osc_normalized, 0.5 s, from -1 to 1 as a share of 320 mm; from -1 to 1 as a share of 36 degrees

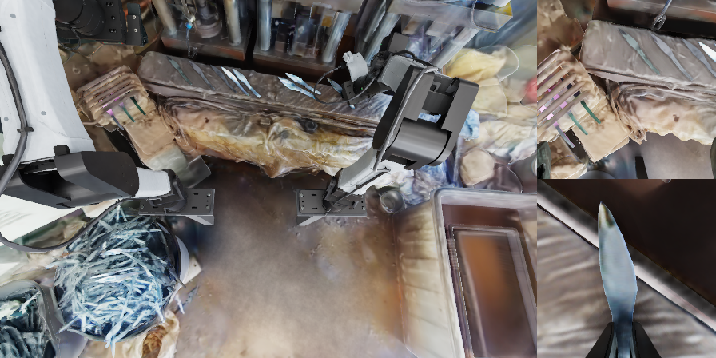R 343 -284 576, 41 18 -89, 45 -89 3, 11. L 273 278 831, 50 2 -87, 1 -100 -1, 98. Camera -136 -4 1216, 29 -5 -96, 0 -100 5

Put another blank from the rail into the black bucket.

[-0.076, -0.034, 0.199, -0.008, 0.013, 0.010, 1.00, 0.000, 0.000, 0.000, 0.000, 0.000, 0.000, -1.00]
